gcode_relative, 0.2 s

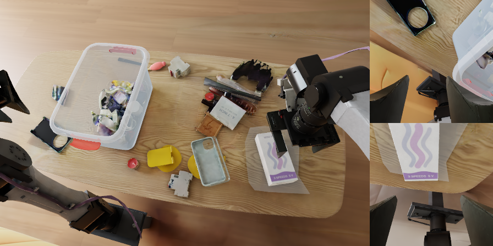R 279 -178 144, 3 0 -100, 34 -94 1, 87. L 206 572 233, 21 7 -98, 60 -79 7, 51. Camera 59 0 721, 38 19 -91, 23 -97 -11

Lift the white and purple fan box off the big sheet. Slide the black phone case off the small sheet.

T1 G91 G1 X6.5 Y11.7 Z-31.7 A-0.4 B1.2 C1.1 S87.0
T2 G91 G1 X-10.2 Y32.5 Z-41.1 A-3.0 B4.3 C9.7 S42.0
